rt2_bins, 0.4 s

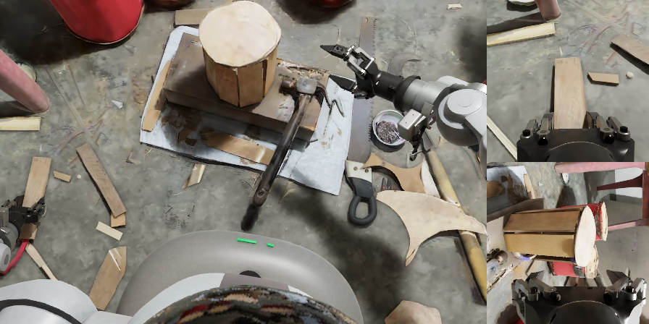R 575 -54 378, 38 82 -42, 18 38 91, 95. L 194 618 17, 55 18 -82, 14 -98 -13, 47. Camera 118 19 1265, 23 5 -97, 22 -98 0

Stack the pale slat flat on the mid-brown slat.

0 128 128 128 128 128 128 1 128 128 129 128 128 128 248
